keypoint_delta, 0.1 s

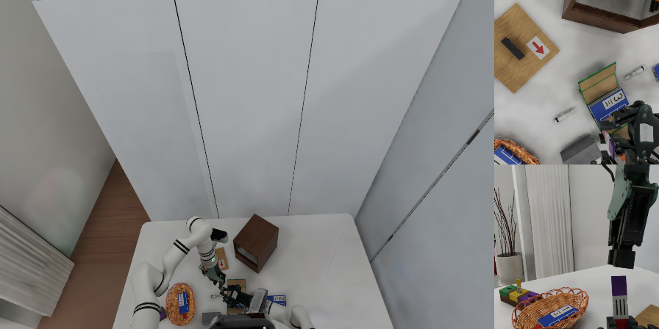R -135 1154 348, -90 20 38, 39 0 92, 15. L -152 1076 359, 12 96 -24, 90 -21 -39, 21. Camera 1271, -2 72 69, 100 3 0

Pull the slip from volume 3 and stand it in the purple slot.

R500500500505502514494502487 L503517498496501501504499498
